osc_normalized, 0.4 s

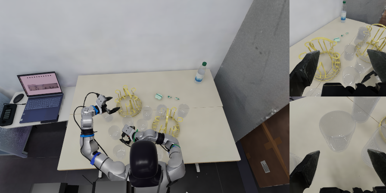R 271 138 92, 38 72 -57, 88 -48 -2, 81. L 389 166 294, 51 -80 -32, -84 -54 1, 81. Camera -129 -6 1128, 55 -1 -83, -6 -100 -3

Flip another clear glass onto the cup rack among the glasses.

[-0.004, 0.002, -0.001, 0.009, -0.007, 0.002, -1.00, -0.001, 0.000, 0.001, 0.000, 0.000, 0.000, -1.00]
